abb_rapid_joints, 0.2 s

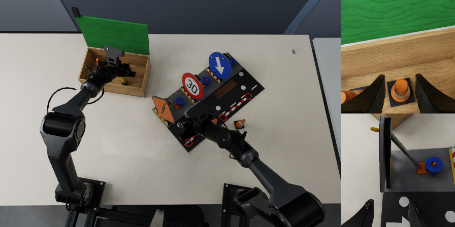R joints 33 82 -40 40 20 -39, 281 -71 127, 39 57 -72, 65 -72 -22, 38. L joints -2 125 -81 -39 11 45, 548 199 69, 67 -22 -71, -30 -95 0, 35. Camera 43 -14 970, 30 0 -95, 4 -100 1
T_ROB_R: MoveAbsJ [33.4,81.8,-39.7,39.6,20.3,-39.4], vmax, fine, tool0;
T_ROB_R: g_MoveTo 38.4;
T_ROB_L: MoveAbsJ [-2.1,125.3,-81.3,-38.9,11.0,44.8], vmax, fine, tool0;
T_ROB_L: g_MoveTo 34.8;

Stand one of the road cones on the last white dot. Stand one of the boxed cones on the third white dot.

T_ROB_R: MoveAbsJ [27.7,79.3,-41.3,27.7,27.4,-32.7], vmax, fine, tool0;
T_ROB_R: g_MoveTo 38.8;
T_ROB_L: g_MoveTo 35.0;
